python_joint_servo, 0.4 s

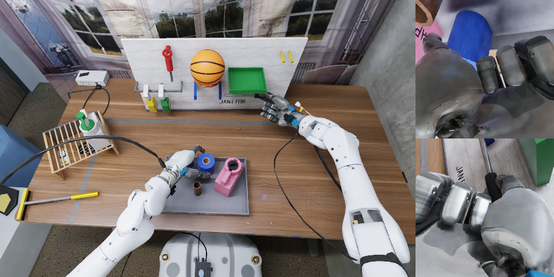R joints -17 -29 -22 -57 72 -40 4, 769 -186 179, 45 87 18, -34 -1 94, 12, tips -51 -150 231, -54 -176 236, -27 -138 139, -6 -140 136, 14 -147 129. L joints 55 35 33 -119 33 31 -18, 519 31 63, 13 -49 -86, 96 27 0, 84, tips -71 108 237, -74 209 237, -27 136 142, -7 138 139, 12 145 130. Camera 152 3 853, 52 1 -85, 2 -100 -1
right.servo_j([-0.292, -0.508, -0.381, -0.996, 1.249, -0.698, 0.064])
right.gripper.move(0.012)
right.move_thumb(-0.051, -0.150, 0.231)
right.move_index(-0.054, -0.176, 0.236)
right.move_middle(-0.027, -0.138, 0.139)
right.move_ring(-0.006, -0.140, 0.136)
right.move_little(0.014, -0.147, 0.129)
left.servo_j([0.964, 0.609, 0.576, -2.071, 0.569, 0.538, -0.309])
left.gripper.move(0.084)
left.move_thumb(-0.071, 0.108, 0.237)
left.move_index(-0.074, 0.209, 0.237)
left.move_middle(-0.027, 0.136, 0.142)
left.move_ring(-0.007, 0.138, 0.139)
left.move_little(0.012, 0.145, 0.130)

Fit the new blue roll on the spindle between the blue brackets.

right.gripper.move(0.000)
right.move_thumb(-0.051, -0.149, 0.231)
left.servo_j([0.955, 0.600, 0.591, -2.059, 0.582, 0.544, -0.309])
left.gripper.move(0.043)
left.move_thumb(-0.067, 0.121, 0.239)
left.move_index(-0.069, 0.198, 0.239)
